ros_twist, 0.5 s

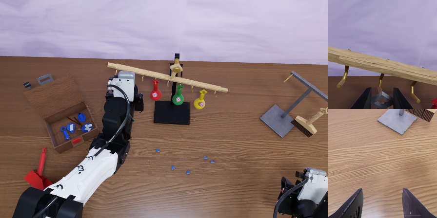R 203 -299 185, 77 -15 -62, -19 -98 0, 38. L 484 159 251, 99 -3 -12, -3 -100 0, 24. Camera 66 59 849, 47 -1 -88, 1 -100 2

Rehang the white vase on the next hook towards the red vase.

right_twist: {linear: {x: 0.000, y: 0.000, z: 0.000}, angular: {x: 0.00, y: 0.00, z: 0.00}}
right_gripper: {position: 0.038}
left_twist: {linear: {x: 0.012, y: 0.001, z: -0.004}, angular: {x: 0.00, y: 0.00, z: 0.00}}
left_gripper: {position: 0.018}
